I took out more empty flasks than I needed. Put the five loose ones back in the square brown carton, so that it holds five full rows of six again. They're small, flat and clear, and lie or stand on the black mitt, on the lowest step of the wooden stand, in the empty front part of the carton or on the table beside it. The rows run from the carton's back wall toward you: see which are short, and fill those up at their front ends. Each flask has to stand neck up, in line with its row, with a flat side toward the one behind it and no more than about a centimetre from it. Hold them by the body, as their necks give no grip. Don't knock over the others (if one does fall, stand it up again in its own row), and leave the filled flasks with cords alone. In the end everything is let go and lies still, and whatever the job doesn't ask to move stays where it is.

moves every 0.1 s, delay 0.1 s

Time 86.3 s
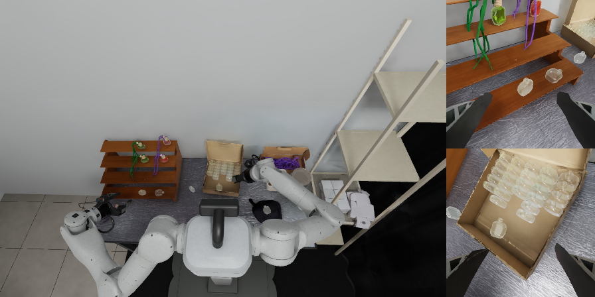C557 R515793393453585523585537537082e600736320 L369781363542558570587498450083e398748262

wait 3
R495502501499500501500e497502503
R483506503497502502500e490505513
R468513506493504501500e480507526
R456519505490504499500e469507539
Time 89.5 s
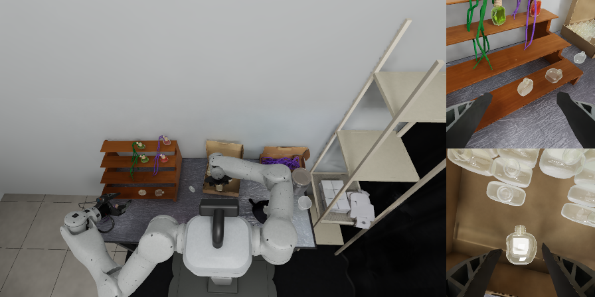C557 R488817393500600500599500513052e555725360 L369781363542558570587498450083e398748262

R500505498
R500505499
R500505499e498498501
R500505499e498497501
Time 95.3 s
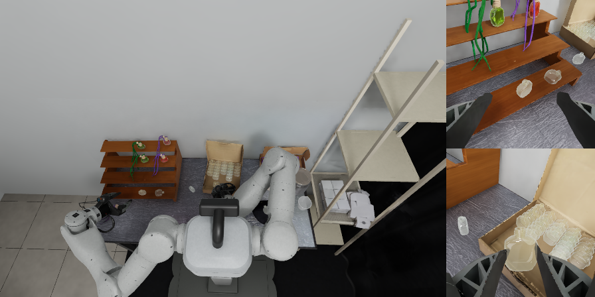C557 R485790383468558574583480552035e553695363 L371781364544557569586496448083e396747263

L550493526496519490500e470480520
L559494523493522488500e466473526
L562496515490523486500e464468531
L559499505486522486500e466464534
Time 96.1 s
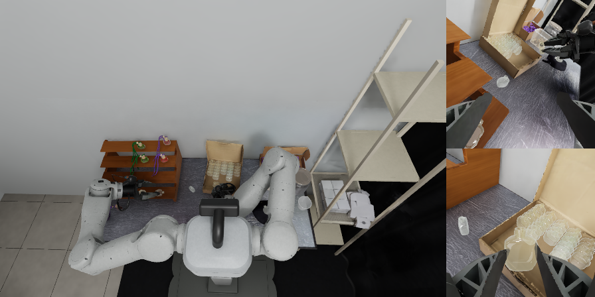C557 R485790383467558574583480552035e553695363 L411777372586545523544456422083e376726284

L510505489486505497500e492474523
L504503493491503499500e496484515
L500502497496502500500e498493506
hold
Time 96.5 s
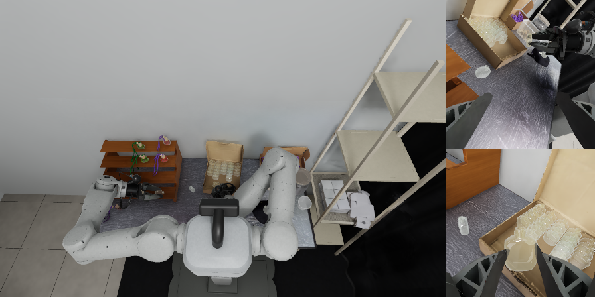C557 R485790383467558574583480552035e553695363 L416779367590544507535439429083e372716293

hold
hold
hold
L501500500e500502498
L503500501e501503498
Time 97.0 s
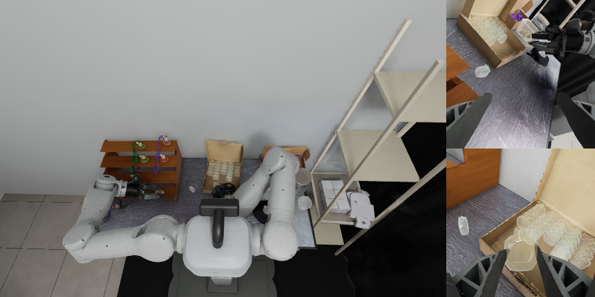C557 R485790383467558574583480552035e553695363 L416779367590544506535439429083e372715294

L506500502e501503500
L510501503500501499500e500503502
L513501504e500504504
L515500506501502498500e501505506
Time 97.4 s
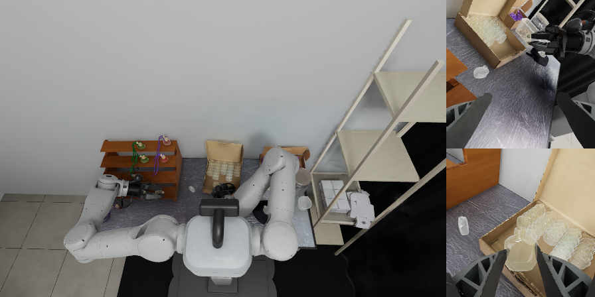C557 R485790383467558574583480552035e553695363 L419779368590543506534438429083e372716294

L517500506500503498500e501505508
L519499508500503499500e501505509
L521498509501503499500e501504509
L522498508501503499500e501504510
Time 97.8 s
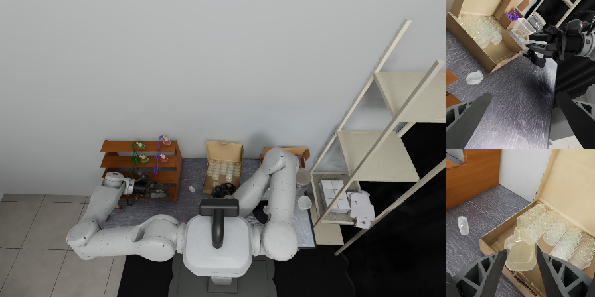C557 R485790383467558574583480552035e553695363 L425780369591542502531437428083e373718297

L523498508500504499500e501503512
L523497508500504500500e501502513
L523496509501504500500e501501513
L522495507501505500500e501500514
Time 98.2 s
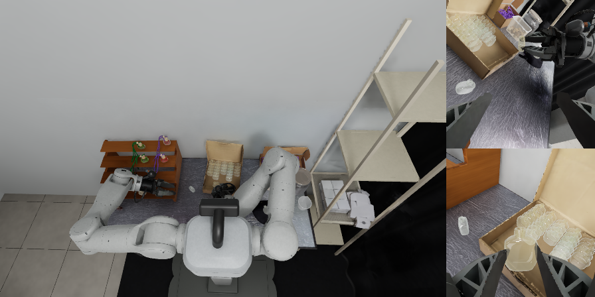C557 R485790383467558574583480552035e553695363 L433780371591541498527436428083e373719301

L521496506501505501500e501499515
L520495507501505502500e501497514
L518496506500505503500e501496514
L517495506501505503500e501495514
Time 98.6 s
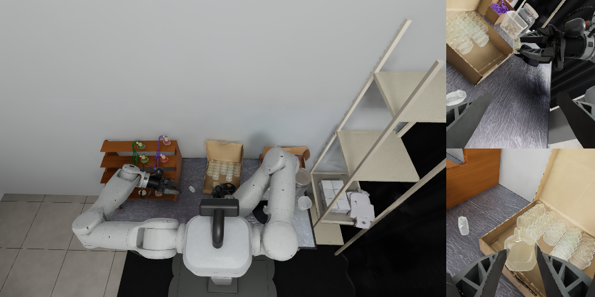C557 R485790383467558574583480552035e553695363 L441780372590543491523436427083e374718307

L515495505501504503500e501493512
L512496504501504504500e500492511
L510497503501504505500e500492510
L508497503501503505500e500491509
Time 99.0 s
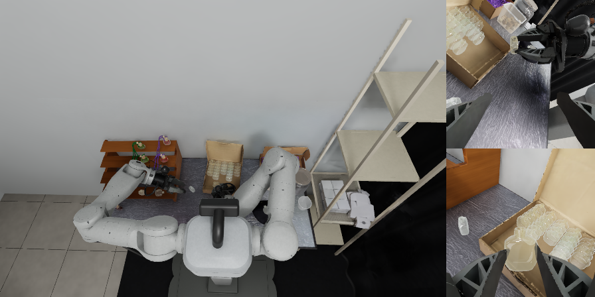C557 R485790383467558574583480552035e553695363 L446779373587548486523437426083e374715312

L506497502501503504500e500491508
L504497502501502504500e500491507
L502498503501502504500e500492506
L501498502500502504500e500493505
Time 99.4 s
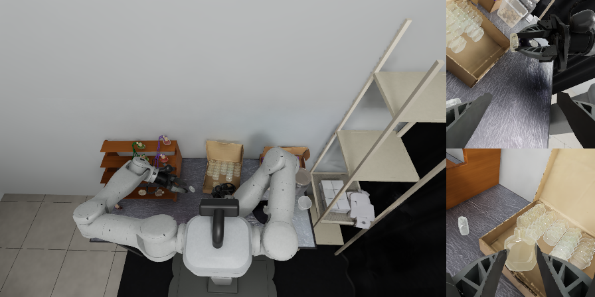C557 R485790383467558574583480552035e553695363 L448779373584552484524439425083e374712314

L501498502500501503500e500494504
L502499501501501503500e500494502
Le500496502
Le500497501
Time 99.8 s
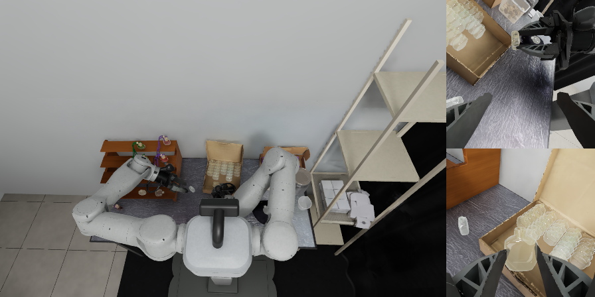C557 R485790383467558574583480552035e553695363 L448779374581556483525440424083e374710316

Le500499500
hold
hold
hold
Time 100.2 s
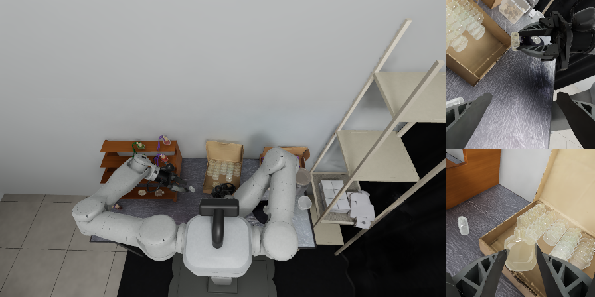C557 R485790383467558574583480552035e553695363 L449778374581556483525440424083e374709316

hold
hold
hold
L506500502e501500505
L521499508498502499500e505501518
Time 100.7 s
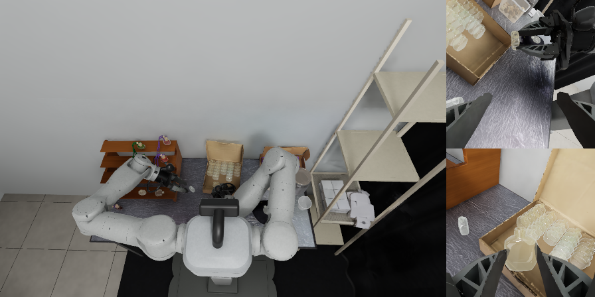C557 R485790383467558574583480552035e553695363 L449779374581557483526440424083e375709317

L541498514496504498500e512501537
L554498519496506501500e520495551
L557500518496508505500e528486558
L551500518497508510500e535475559
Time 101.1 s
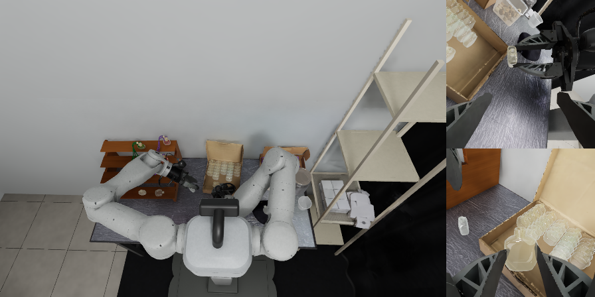C557 R485790383467558574583480552035e553695363 L462779377580555477523436427083e379709328

L537503517498507515500e538466552
L522503517501506517500e538463541
L510502516502504516500e532466529
L503500512502502511500e522477516
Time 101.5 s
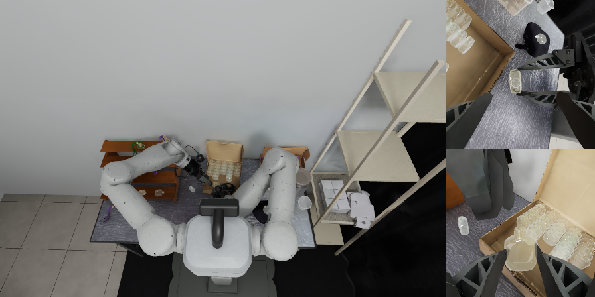C557 R485790383467558574583480552035e553695363 L478781383565569468529439427083e394697348

L501499507502501504500e510489507
L500500503
hold
hold
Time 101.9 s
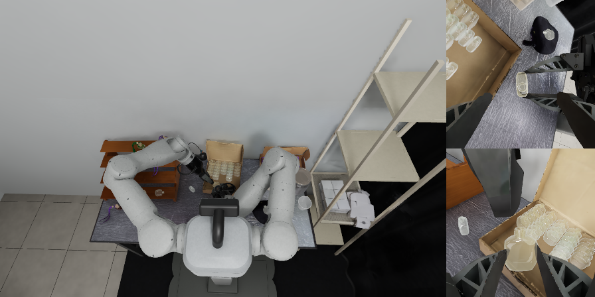C557 R485790383467558574583480552035e553695363 L479781386560574469532442425083e399692351

hold
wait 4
L503503499499499501460
L505505497498499501460
L506507495498499501464
